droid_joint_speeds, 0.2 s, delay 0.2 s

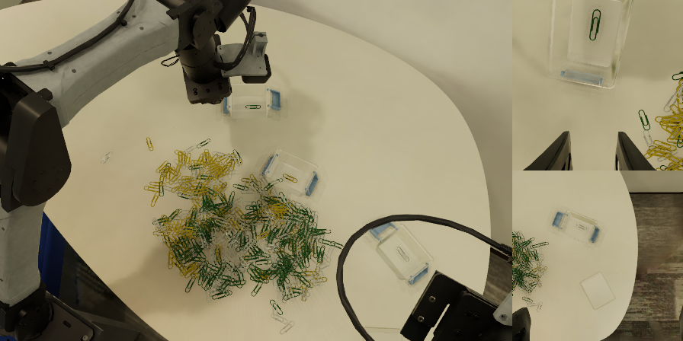R joints -12 77 97 -84 -5 -12, 275 -274 309, 45 0 -90, 2 -100 1, 98. L joints -6 124 109 -66 0 42, 457 180 99, 16 -2 -99, -74 -67 -10, 29. Camera 131 -103 799, 32 19 -93, 52 -85 0

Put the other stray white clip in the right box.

[0.00, 0.00, 0.00, 0.00, 0.00, 0.00, 0.00, 0.35, -0.72, -1.04, 0.34, 0.00, -0.46, 0.70]
